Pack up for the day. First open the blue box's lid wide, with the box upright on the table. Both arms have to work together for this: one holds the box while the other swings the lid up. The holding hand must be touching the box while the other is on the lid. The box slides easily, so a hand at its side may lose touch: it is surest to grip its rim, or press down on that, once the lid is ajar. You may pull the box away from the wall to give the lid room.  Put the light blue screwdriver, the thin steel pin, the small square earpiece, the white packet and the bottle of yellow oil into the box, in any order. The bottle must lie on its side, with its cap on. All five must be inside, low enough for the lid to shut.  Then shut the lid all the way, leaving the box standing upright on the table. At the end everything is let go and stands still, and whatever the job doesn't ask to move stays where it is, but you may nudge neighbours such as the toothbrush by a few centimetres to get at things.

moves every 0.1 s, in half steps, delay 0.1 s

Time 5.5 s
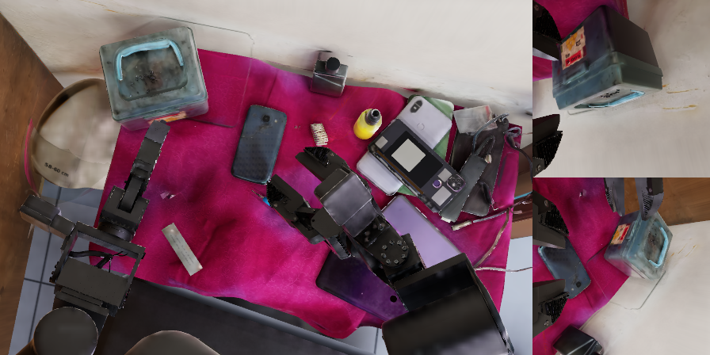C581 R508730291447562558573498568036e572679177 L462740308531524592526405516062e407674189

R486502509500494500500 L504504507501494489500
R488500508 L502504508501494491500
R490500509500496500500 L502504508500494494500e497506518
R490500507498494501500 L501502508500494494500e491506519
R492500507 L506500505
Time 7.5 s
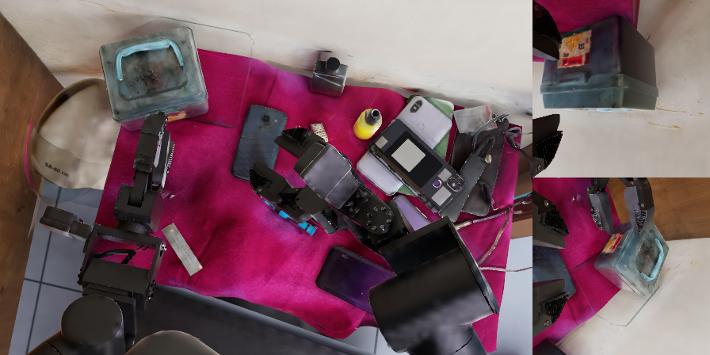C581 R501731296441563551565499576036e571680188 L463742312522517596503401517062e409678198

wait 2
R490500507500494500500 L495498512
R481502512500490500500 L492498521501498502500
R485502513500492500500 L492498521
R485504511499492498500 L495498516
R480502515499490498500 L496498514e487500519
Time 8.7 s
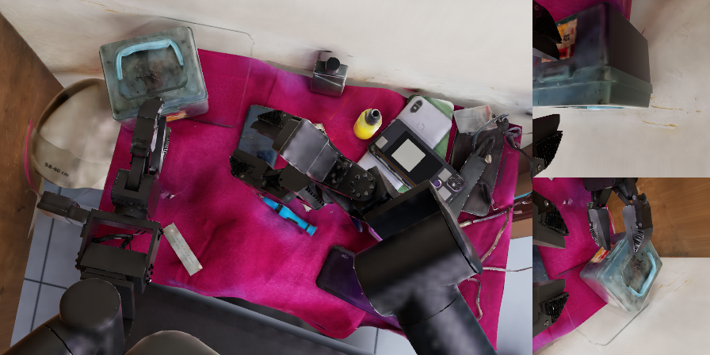C581 R492731301435563542554499584036e569679199 L462742317521517596504401516062e408679203

R478504517499490498500 L497484503
R478502517499488498500 L498478501
R478504517499488498500 L496478501
R479504519500490500500 L496474501e481492500
R478504517500490500500 L497470503e482492502
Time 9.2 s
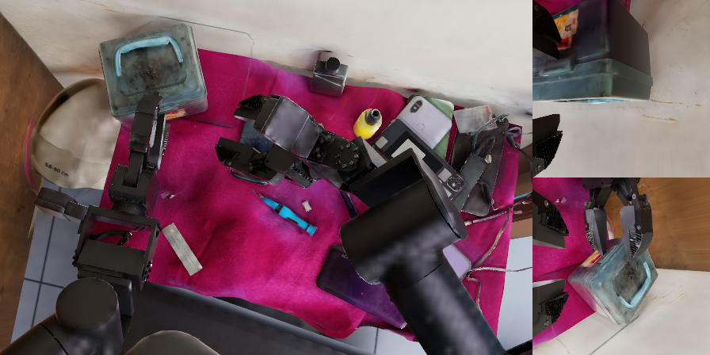C581 R486732305431564535545499589036e567678208 L462738318521517596504401517062e406678203

R480504517499490498500e498484540 L500470506498500501500
R480502515499490498500e500482540 L501470508
R484504516499492498500 L497468511498500501500
R485504511498492501500 L497476509
R490504507 L496474514498500501500
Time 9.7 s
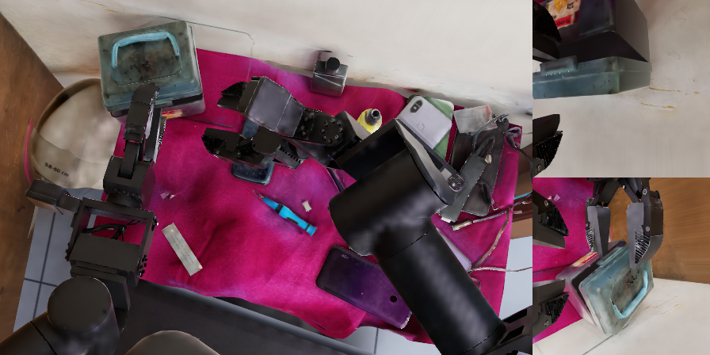C581 R481733309429564529537499593036e565675217 L461732320520519596504402519062e402677203

R494502508500496500500 L495482512494500502500
R493502504e505488517 L495478512494500502500
R494500506e506488519 L495480510494500502500
R499504504501498497500 L497480509
R499504504499496498500 L497484509496500501500
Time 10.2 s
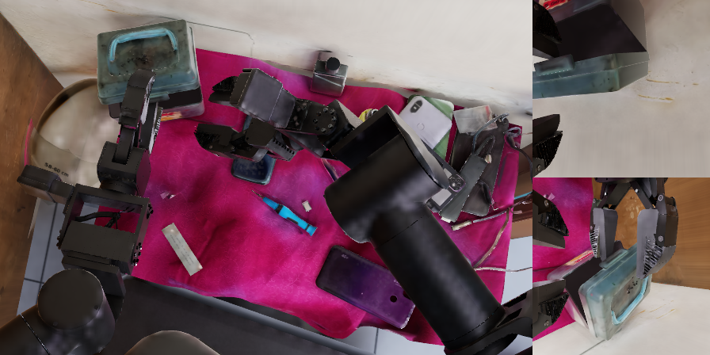C581 R479733310428564527534500594036e565673221 L461728323520525595505403524062e399676204

R497502503 L497486509
R499500504 L496486508
R499502503 L498488507498500501500
R497500503 L498490507
R494500502500498500500e507488515 L499486509498500501500
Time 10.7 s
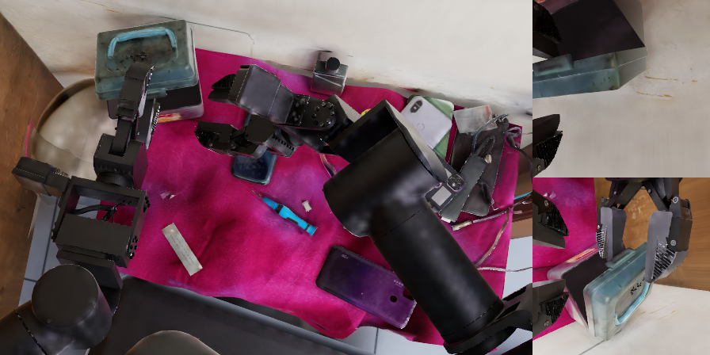C581 R478733311428564525533500594036e564672222 L460726324520528594506404527062e398675205

R497500503e509486516 L497488509
R504504505501498497500 L497486511498500501500
R503504503 L499488509
R501504502500498500500 L499486509498500501500e502502499
R497500503 L499486509
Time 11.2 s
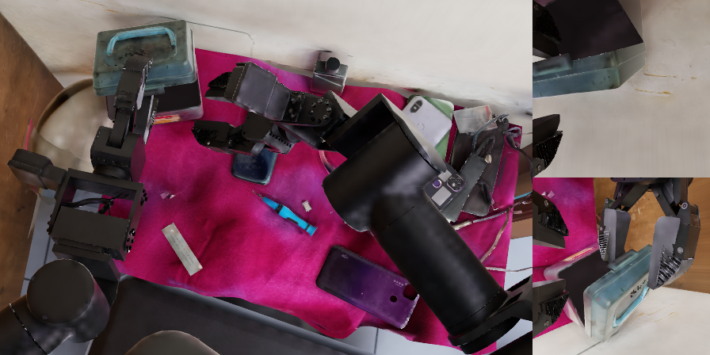C581 R477733312427564524531499595036e565670225 L460724325520531593507405530062e397675206

R497500503 L498488507498498501500
R497500503500498500500e504488513 L499492504
R497502503e505486517 L500488506498500501500
R504502505 L501488508496500501500
R504504501 L499488509
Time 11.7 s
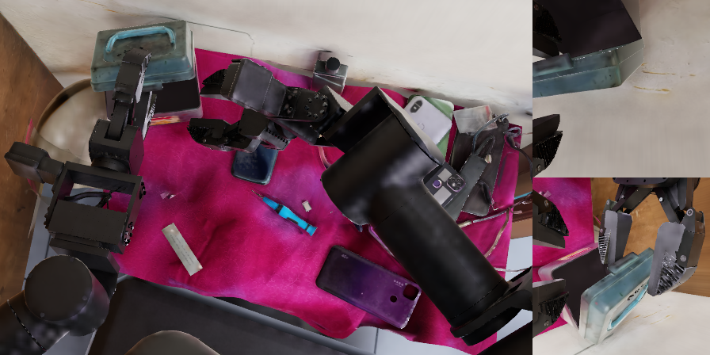C581 R475733312426564523529500596036e565669227 L460723327520534592508406533062e397675207

R503502501 L500490506
R503502501 L499494503
R504502501 L499494503
L499494503
hold
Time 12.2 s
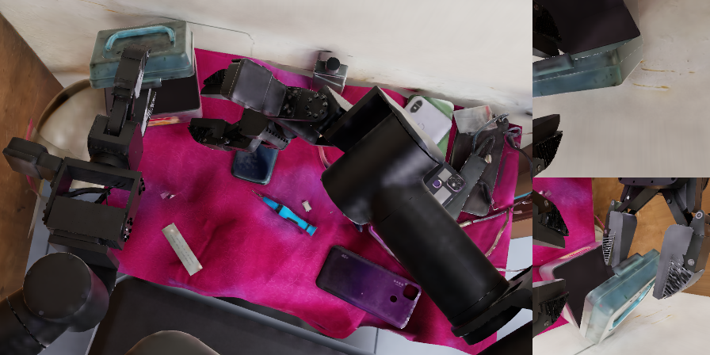C581 R476733312427564523530499596036e565669227 L460722327519534592508406534062e397675207

hold
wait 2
R490508501500498500495
R482516502498498501495
R473518500
R475518502499498498500
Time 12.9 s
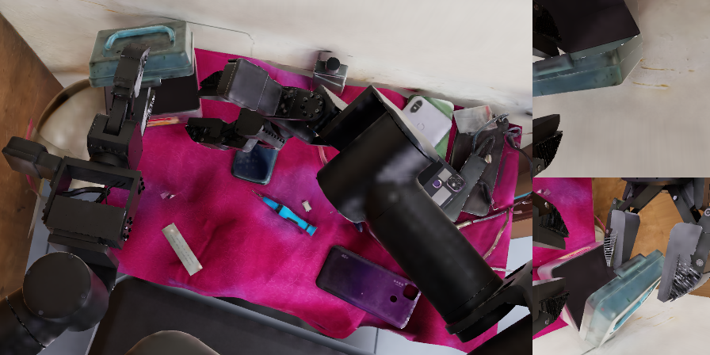C581 R474735313427564522529500596033e563669228 L460721328519534592508406533062e397675207

R482514502
R482514502
R478516503500498500500e485492517
R473518500e481490521
R478520503
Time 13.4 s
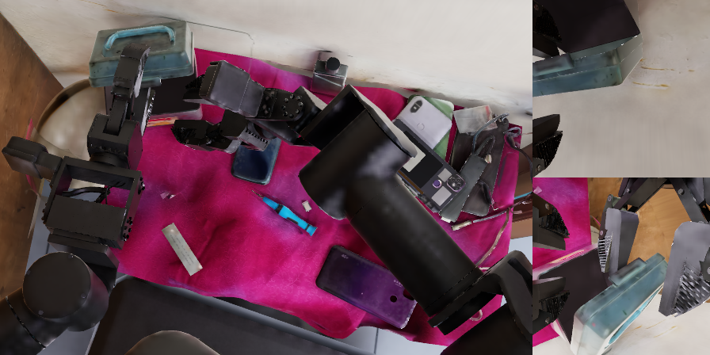C581 R468739313426564521528501596032e558668231 L460721328519534592508406533062e397675207

R482516502500498500500
R482516502
R484522503
R486516502
R490518501
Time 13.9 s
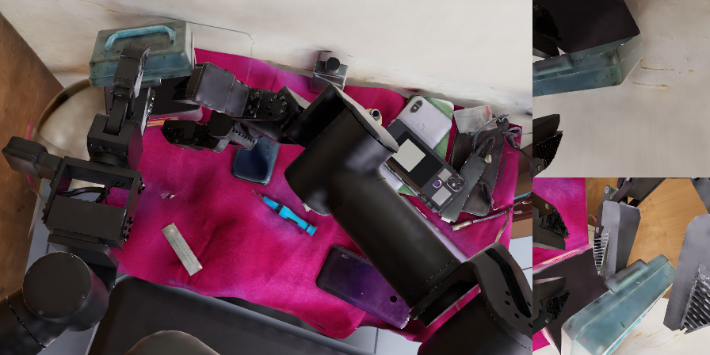C581 R464743313426564521527500596032e553668233 L460721328519534592508406533062e397675207

R488522502e480490515
R489516499500498500468e488490514 L499500503500496500500
R498506501501498497468 L495500506500492500500
R499498503500498500477 L506500511
R501500502500500500492 L511502515
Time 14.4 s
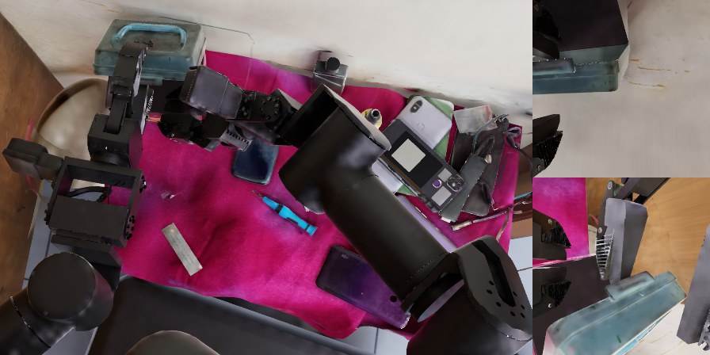C581 R462746313426564520527501596006e550667235 L459721328517534592507406534062e398676207

R503502497 L512494511
R503500491 L511486503497500499500
R507500481500504500500 L515480495
R506500473500506500498 L517478495498500501500
R504502472 L515484493496500501500
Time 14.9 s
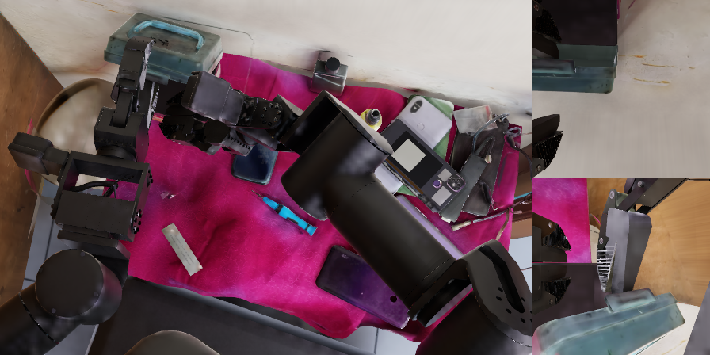C581 R463746312427565522529500596003e553668233 L461719329516536592507407535062e400677208

R501500470498504501498e529502487 L517482495
R502500468e531502486 L517482493497500499500
R503502463500502500498 L518484492496502499500
R501502470 L515486495
R501500468498504501498 L516484497498502501500
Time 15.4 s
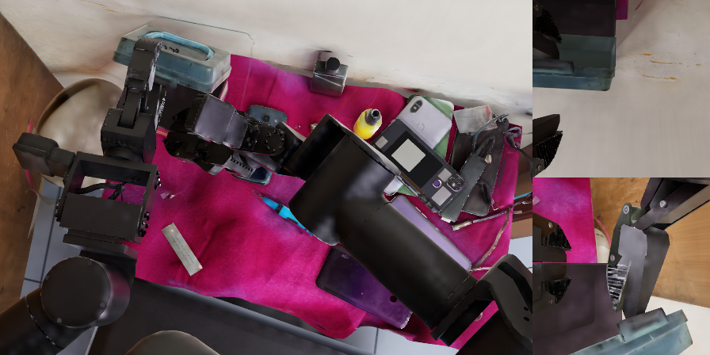C581 R465746305428564526533499594003e560669228 L465716327517539590508408539062e400677209

R502500466 L518486496496502499500
R503500463498504501498 L518484498496504499500
R503500470 L515486500
R501500470499504503498 L516486503498504501500e507504502
R502500472499506503498 L518488505496506501500
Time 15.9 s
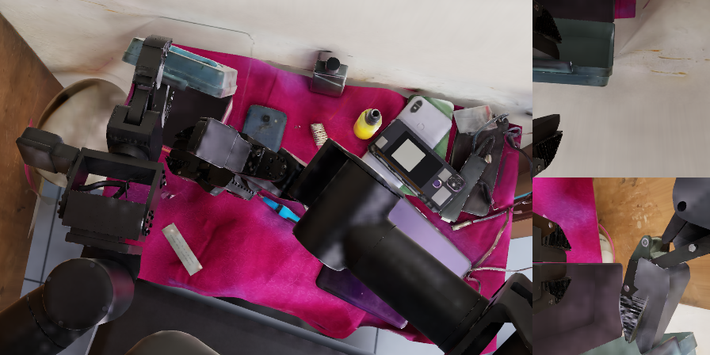C581 R466746299429565528537500593003e565671223 L468713326519543588509410542062e400677210

R501500470 L515486508496504501500
R501500477 L511488507
R501500483500502500498 L512492511500504500500
R500500485 L512496513497506499500
R500500485e508496499 L509496516
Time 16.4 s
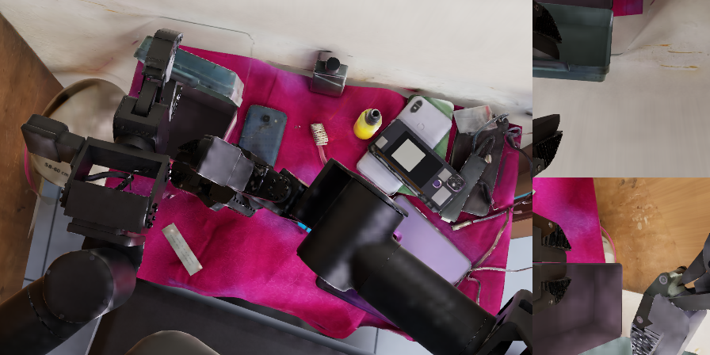C581 R467746294430564531540500592003e568673219 L472711327522545586512411544062e401678212

R499500490e507496502 L507494517498502501500
R499502492 L506496511
R498500494 L504498511498502501500
R499500496 L504498511
L502498514
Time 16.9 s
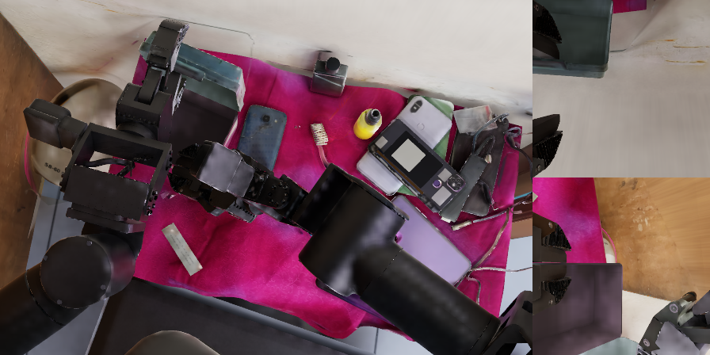C581 R467746293430564531540500592003e569672219 L473711330524547585513412545062e401678216

L504498511498502501500
L504500511
L502498512
L502498512
L501498510
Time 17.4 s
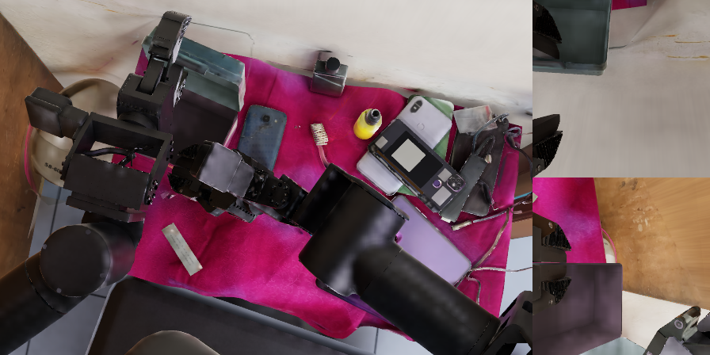C581 R467746293430564531540500592003e569672219 L474711332525548584514412546062e401678218

L503500510498500501500
L505500509
L506500511
L506500511
L506500511498500501500
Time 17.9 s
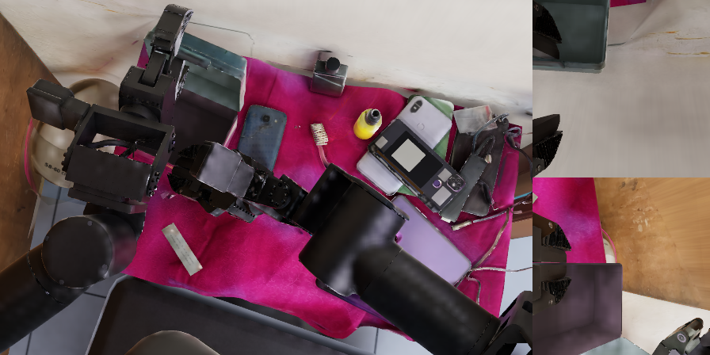C581 R467746293430564531540500592003e569672219 L474711334525549584515413547062e402679220

L504500507
L503500503
hold
hold
hold
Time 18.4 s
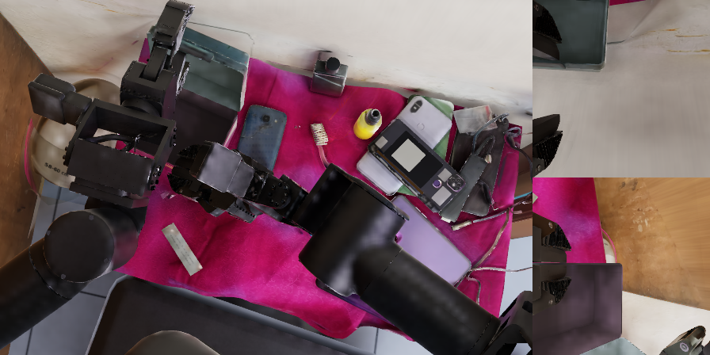C581 R467746293430564531540500592003e569672219 L475711336524550583515413547062e403679221

hold
hold
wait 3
L495494491
L490488482499498498500
L484486476
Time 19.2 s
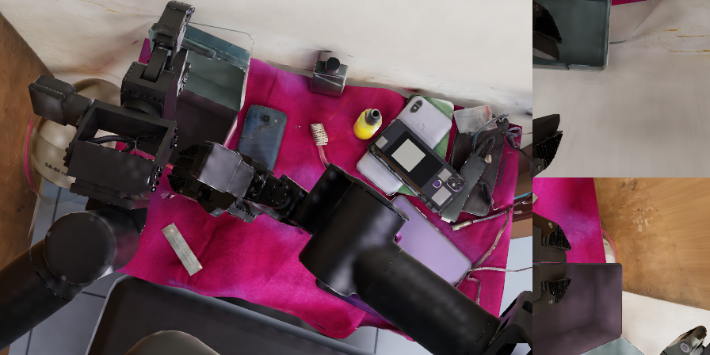C581 R467746293430564531540500592003e569672219 L475710335525550583514413548062e402679221

L489492485
R500500500500502500514 L485492486498496501500
R500500500500502500514 L482488483496494499500
R501500502500500500512 L483486480497494499500
R508488504500500500506 L479490488497494499500
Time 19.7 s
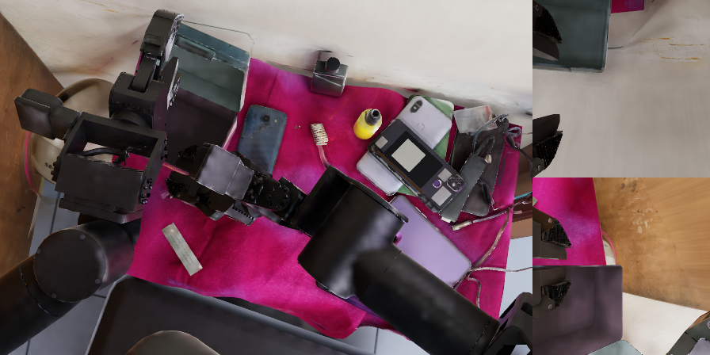C581 R467747292430564530540501592012e569672218 L472707330522551583512414549062e401678217

R513476502 L479494492495492497500
R513470500 L476494497497490497500
R511468501 L478492496497492497500
R509474501 L482496495496494499500
R512478498501504497500 L482494497497492499500e509504489
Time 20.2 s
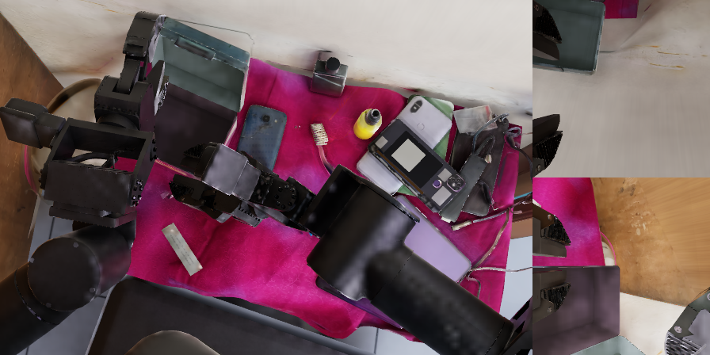C581 R469742290430565530540501592016e573671218 L467705329518553583507415553062e401678215

R515482489499506496500 L481494500497492499500e510504486
R515482483497506497500 L480496498497492497500
R515482483497506497500 L479494498497492497500
R516482484499508496500 L479496498495492497500
R510486491 L485496500
